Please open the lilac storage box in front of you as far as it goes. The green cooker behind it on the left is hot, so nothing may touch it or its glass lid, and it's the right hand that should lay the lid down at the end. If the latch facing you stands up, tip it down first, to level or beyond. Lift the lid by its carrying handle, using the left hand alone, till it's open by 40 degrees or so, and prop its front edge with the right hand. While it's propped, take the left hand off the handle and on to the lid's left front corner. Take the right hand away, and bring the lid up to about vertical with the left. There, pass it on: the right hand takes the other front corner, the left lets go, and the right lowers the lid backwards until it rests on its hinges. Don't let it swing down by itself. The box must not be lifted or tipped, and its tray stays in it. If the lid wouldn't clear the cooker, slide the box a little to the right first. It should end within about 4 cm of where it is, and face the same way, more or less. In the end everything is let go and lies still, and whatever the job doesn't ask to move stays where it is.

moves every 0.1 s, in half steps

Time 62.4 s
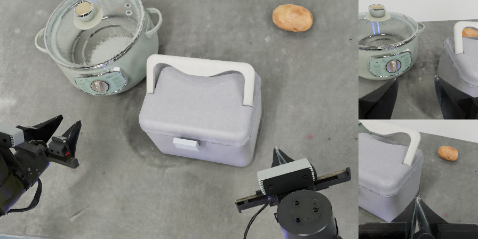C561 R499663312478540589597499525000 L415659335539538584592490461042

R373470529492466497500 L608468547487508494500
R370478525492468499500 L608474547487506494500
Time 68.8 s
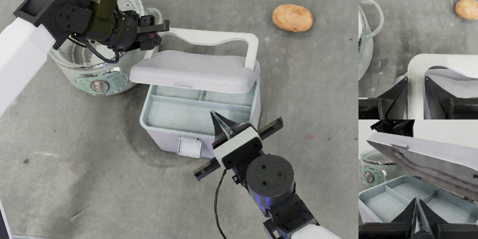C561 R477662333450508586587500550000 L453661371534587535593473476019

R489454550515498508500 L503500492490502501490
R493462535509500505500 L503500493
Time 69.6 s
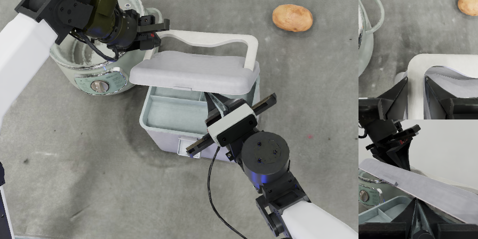C561 R475655339450501587587500550000 L452661371533589532594473477019

L504498497
L504498497
L504498497
L504498497
L504498497
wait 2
R497494496
R497490492
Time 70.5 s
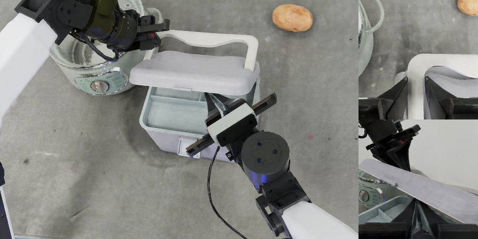C561 R475654339450501586586500550000 L452661371533589532594473477019

R497492494
hold
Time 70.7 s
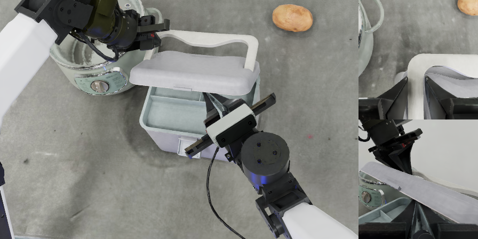C561 R475654338449501586586500551000 L452661371533589532594473477019

L502498500500500500524
L502498500500500500524
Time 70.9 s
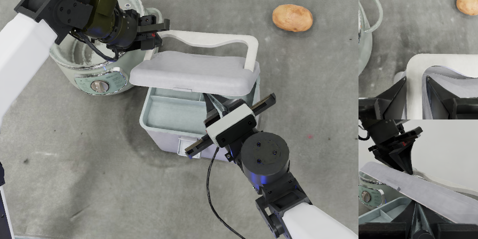C561 R475654338449502586586500551000 L453660370535588532593472476030

L495492497502500500519
L483490496
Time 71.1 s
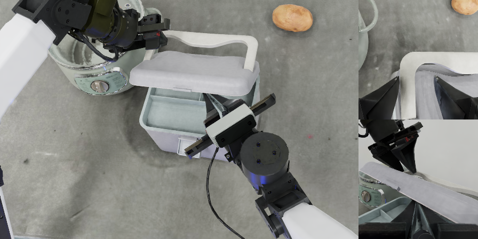C561 R475654338450502586586500550000 L454659369536588532592471475041

L474468488511504508500
L464452477520508511500
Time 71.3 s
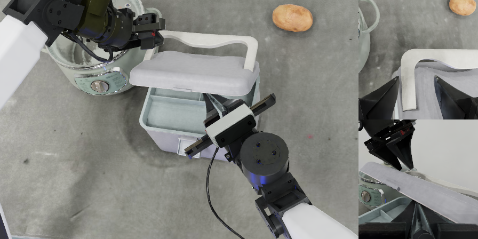C561 R475654338450502586586500550000 L452655367536587534592472473041

L456448464543524518513
L456448460564536523513
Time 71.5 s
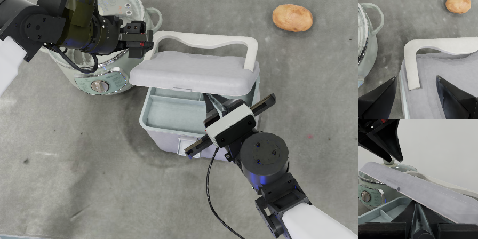C561 R475654338450502586586500550000 L448650362536583542590481461049

L463458467579546527507
L468464474585548528500
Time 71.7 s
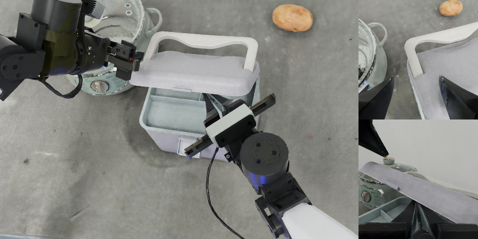C561 R475654338450502586586500550000 L445646357539574556583498445053

L472476476587548528500
L476478475589548527500
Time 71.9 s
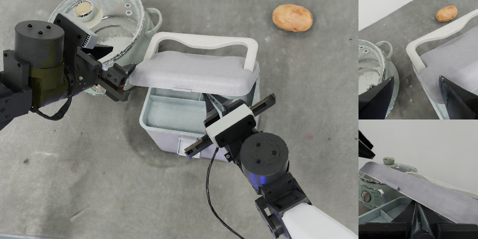C561 R475654338450502586586500550000 L442645353544560567573520434053

L480482475589548525500
L482490472587550528500
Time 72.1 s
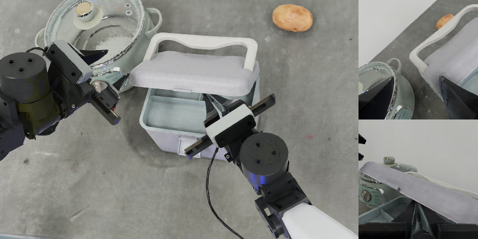C561 R475654338450502586586500550000 L440645350551545573559543432053

L487500469587550528500
L490502471589550525500
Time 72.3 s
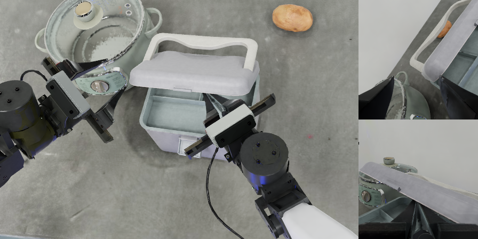C561 R475654338450502586586500550000 L439646346560531573544564437053

L503510479586548524500
L514510488584546522500
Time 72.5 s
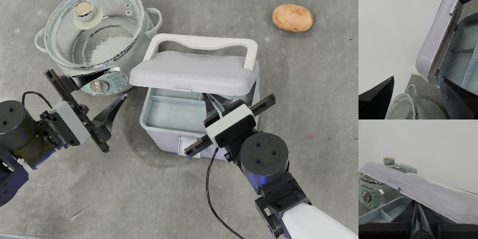C561 R475654338450502586586500550000 L440649344570517569529582450053

L532502511554528512500
L541494534527510504500
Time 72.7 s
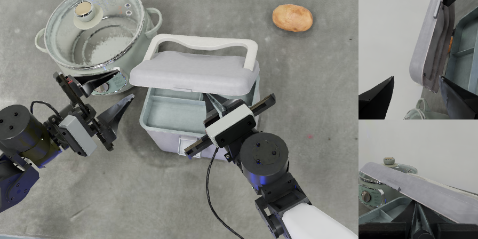C561 R475654338450502586586500550000 L444649345576510564521589461053

L536494541510498499500
L529500534
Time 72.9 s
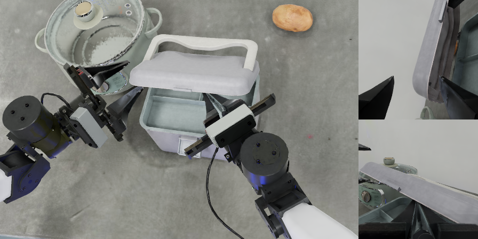C561 R475654338450502586586500550000 L448649348577508563521590463053

L516502526500494500465
L507502519500494500465
